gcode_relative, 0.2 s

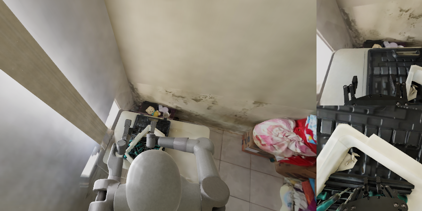R 398 54 46, 33 -2 -94, -3 -100 1, 17. L 472 221 140, 82 -11 -56, -15 -99 -2, 70. Camera 26 -4 1269, 49 1 -87, 1 -100 -1

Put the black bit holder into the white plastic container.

T1 G91 G1 X-2.5 Y-15.1 Z39.9 A-0.1 B0.8 C-3.5 S18.4
